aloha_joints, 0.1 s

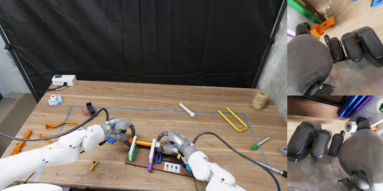R joints -57 -44 -40 -123 -18 -32 -3, 474 -9 55, 12 50 -86, -97 24 0, 41, tips -75 -138 231, -72 -188 232, -31 -138 134, -12 -143 127, 7 -146 125. L joints 29 69 59 -119 18 15 -5, 493 123 59, -2 -24 -97, 99 -12 1, 43, tips -55 145 221, -55 198 221, -18 147 127, 0 152 117, 17 159 112. Camera -65 50 836, 75 2 -66, 4 -100 1
[0.503, 1.197, 1.030, -2.076, 0.307, 0.260, -0.090, 0.45, -0.055, 0.145, 0.221, -0.055, 0.198, 0.221, -0.018, 0.147, 0.127, 0.000, 0.152, 0.117, 0.017, 0.159, 0.112, -0.988, -0.763, -0.699, -2.145, -0.307, -0.565, -0.046, 0.42, -0.075, -0.138, 0.231, -0.072, -0.188, 0.232, -0.031, -0.138, 0.134, -0.012, -0.143, 0.127, 0.007, -0.146, 0.125]

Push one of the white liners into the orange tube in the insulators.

[0.492, 1.259, 0.993, -2.143, 0.256, 0.266, -0.120, 0.50, -0.055, 0.145, 0.221, -0.055, 0.198, 0.221, -0.018, 0.147, 0.127, 0.000, 0.153, 0.117, 0.017, 0.159, 0.112, -1.016, -0.815, -0.652, -2.230, -0.279, -0.589, -0.021, 0.46, -0.075, -0.138, 0.231, -0.072, -0.188, 0.232, -0.031, -0.138, 0.134, -0.012, -0.143, 0.127, 0.007, -0.146, 0.125]
